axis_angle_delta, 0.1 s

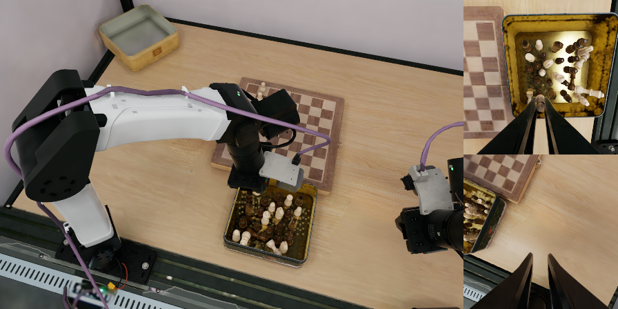R 175 -242 134, 37 17 -91, 42 -91 0, 20. L 200 36 86, -1 -25 -97, -100 0 1, 10. Camera -119 6 725, 51 14 -85, 27 -96 0

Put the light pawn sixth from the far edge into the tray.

right position: 0.0 0.0 0.0; rotation: 0.19 -0.46 0.87 0.1; gripper: 1.9
left position: 0.1 0.0 -2.7; rotation: 0.18 0.52 0.83 0.4; gripper: 0.0
